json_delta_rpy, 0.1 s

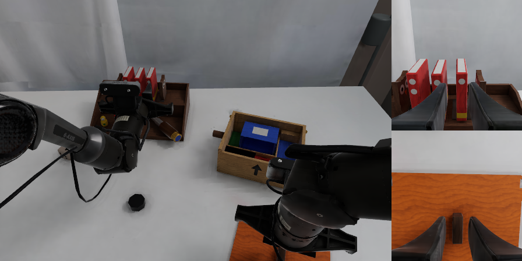R 223 -151 51, 22 -10 -97, -32 -95 3, 22. L 561 124 124, 100 -8 0, -8 -100 0, 22. Camera 16 -10 485, 74 1 -67, 1 -100 -1

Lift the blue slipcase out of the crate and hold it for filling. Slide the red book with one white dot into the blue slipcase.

{"right": {"position": {"x": 23.5, "y": -2.9, "z": 9.3}, "rotation": {"roll": -0.1, "pitch": -0.9, "yaw": 0.0}, "grip": 0.62}}
